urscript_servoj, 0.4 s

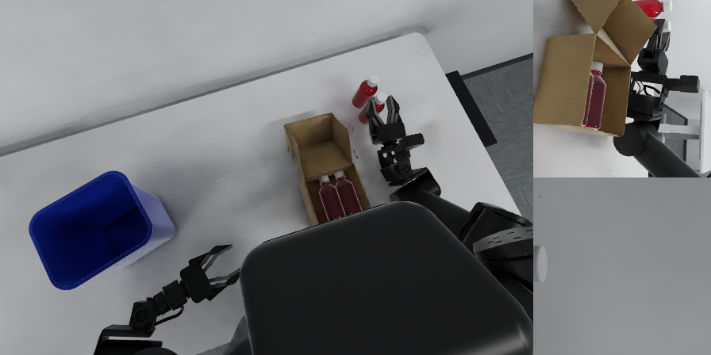R joints 1 -37 41 -57 -41 -61 -18, 442 -391 119, 99 -9 15, -9 -100 0, 49. L joints 64 33 10 -130 8 -16 -53, 132 134 183, 24 -92 -31, -97 -26 0, 50. Camera 154 46 859, 21 -6 -97, -28 -96 0
servoj([0.0180, -0.6470, 0.7147, -0.9901, -0.7151, -1.0647, -0.3147]) # right
rq_move(138) # right
servoj([1.1137, 0.5790, 0.1730, -2.2623, 0.1434, -0.2834, -0.9302]) # left
rq_move(135) # left

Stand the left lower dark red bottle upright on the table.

servoj([0.1758, -0.8330, 0.7183, -1.3099, -0.6505, -0.9695, -0.5265]) # right
rq_move(134) # right
rq_move(134) # left
